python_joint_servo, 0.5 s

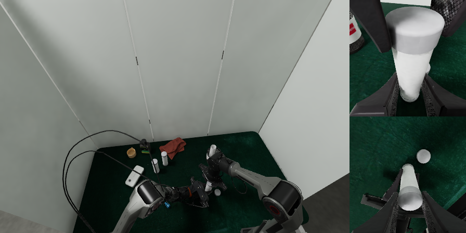R joints 33 95 -61 -1 61 88, 245 -152 133, -1 0 -100, -81 -58 1, 34. L joints -54 132 -59 27 -45 -11, 244 -151 47, 25 -86 -43, -96 -28 0, 31. Camera -80 37 975, 70 -4 -71, -8 -100 -3
right.servo_j([0.584, 1.658, -1.059, -0.013, 1.073, 1.529])
right.gripper.move(0.034)
left.servo_j([-0.939, 2.296, -1.021, 0.480, -0.791, -0.187])
left.gripper.move(0.031)

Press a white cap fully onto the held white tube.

right.servo_j([0.581, 1.707, -1.012, -0.013, 0.997, 1.528])
right.gripper.move(0.000)
left.servo_j([-0.939, 2.296, -1.021, 0.479, -0.791, -0.189])
left.gripper.move(0.000)
